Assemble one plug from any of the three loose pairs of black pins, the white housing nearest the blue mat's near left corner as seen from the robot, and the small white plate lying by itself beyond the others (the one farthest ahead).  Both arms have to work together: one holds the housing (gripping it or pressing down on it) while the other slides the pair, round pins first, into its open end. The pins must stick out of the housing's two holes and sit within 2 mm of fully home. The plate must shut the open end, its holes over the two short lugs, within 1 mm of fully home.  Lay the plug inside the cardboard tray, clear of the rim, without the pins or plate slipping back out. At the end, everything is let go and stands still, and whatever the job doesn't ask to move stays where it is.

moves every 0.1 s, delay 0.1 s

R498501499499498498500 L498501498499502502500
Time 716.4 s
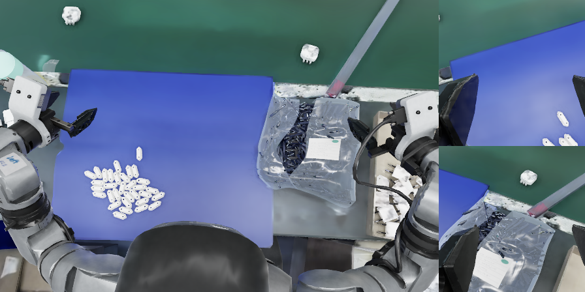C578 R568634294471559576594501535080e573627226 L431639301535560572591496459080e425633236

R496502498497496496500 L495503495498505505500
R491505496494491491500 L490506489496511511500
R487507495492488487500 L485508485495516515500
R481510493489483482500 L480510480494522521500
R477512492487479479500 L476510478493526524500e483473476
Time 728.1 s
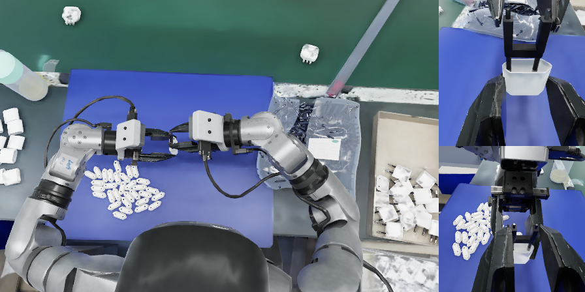C578 R475643282405531500498495600022e550636249 L477656282594534501502499400032e423631236

R501503499
hold
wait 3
R499502500500501499490
R499504499499501498490
R499506499
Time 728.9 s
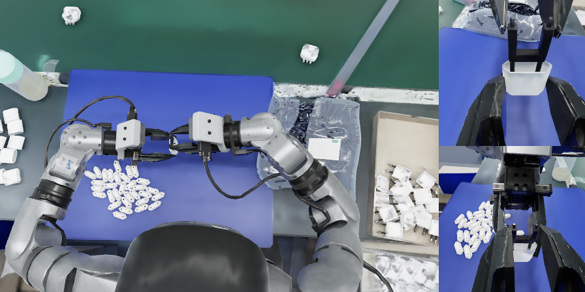C578 R475644282405532499498496600022e550636248 L477656282594534501502499400032e423631236

R499506499
R499506499
R499507500
R499506500
R499505500
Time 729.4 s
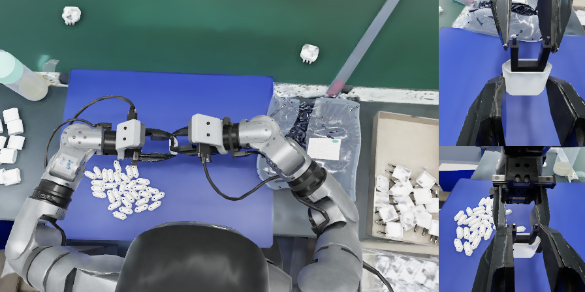C578 R475647281406533499498497600022e550636248 L477656282594534501502499400032e423631236

R500504500
R500503500
R499503500
R499502500
hold
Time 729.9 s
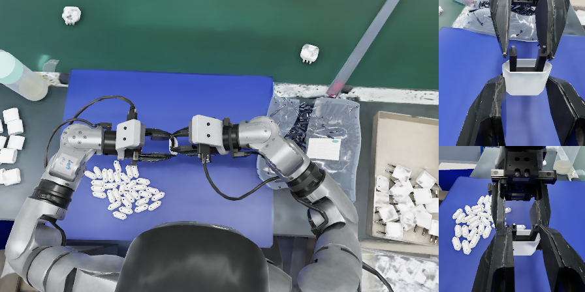C578 R475648282406533500498497600022e550637247 L477656282594534501502499400032e423631236

hold
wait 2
R500501499500500500514
R500500499500500500512
R500500500500500500510
hold
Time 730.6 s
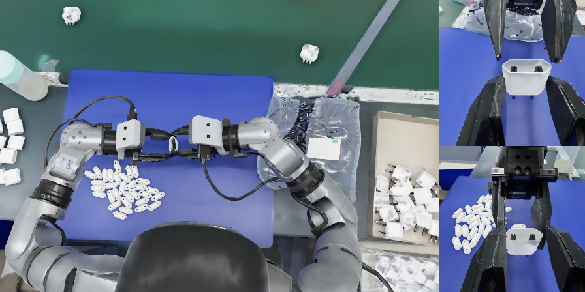C578 R475649281406533500498497600033e550637247 L477656282594534501502499400032e423631236

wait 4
R504499500
R509499500
R523497501504500501500
R534495501507500501500
R525495499521499503500 L500499500497499499490
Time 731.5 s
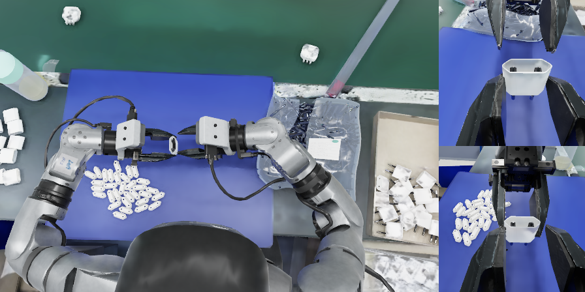C578 R480650282406534501499495600033e553637245 L477656282594534501502499400032e423631236

R509495497534498505500 L500498500494499499490
R498497496545498506500 L500496499486497498490
R496499495549498505500 L501493498480496497490
R496500494550497505500 L502491496473495496490
R496502493549497505500 L502490496469495495490
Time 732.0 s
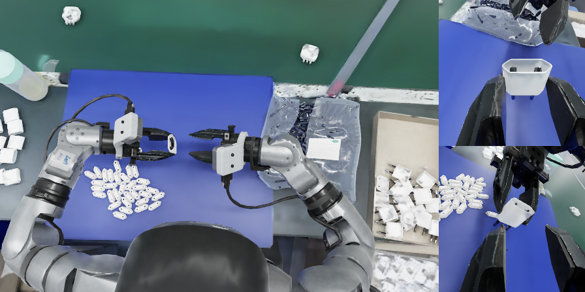C578 R484649281404524516500444583033e557640237 L476655282595532501507482402032e423629236

R497503491549497505500e491510490 L502490496466494494490
R497505490548497504500e489510492 L502490495466494494490
R498505491548497504500 L501491495465494495490
R499506492548498503500 L500491496466494495490
R499508491547498503500 L500492497468494496490
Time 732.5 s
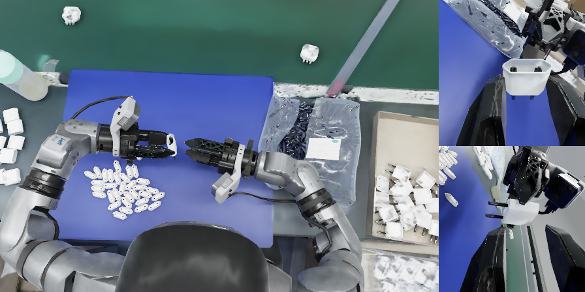C578 R482648279403501524505403523033e553643234 L477650281597524495512438422032e422626240

R499508491547498503500 L500493497471494496490
R499507492542498502500 L500494498479496497490
R498507492538499502500 L500496498485497498490
R498505494527499502500 L500498499492499500490
R498504495519499502500e504496506 L500499500496499500490
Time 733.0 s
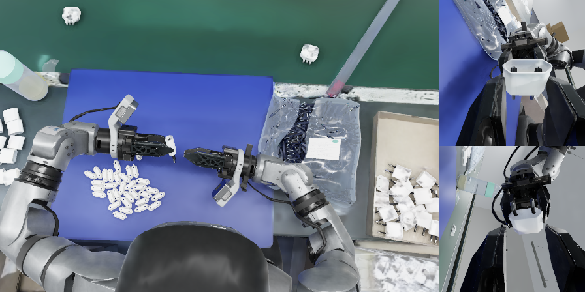C578 R481650277403484517509409460033e551644234 L477648280598518495513416448033e422625242

R498502496509499501500e505495506
R499502497503500501500
hold
hold
hold
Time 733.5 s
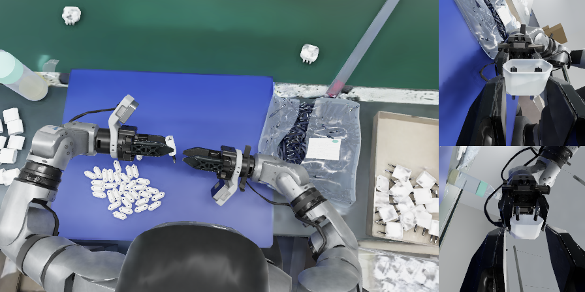C578 R481651276403481513509415449033e552643235 L477647280598518495513415449033e423624242

hold
hold
hold
hold
R497499500
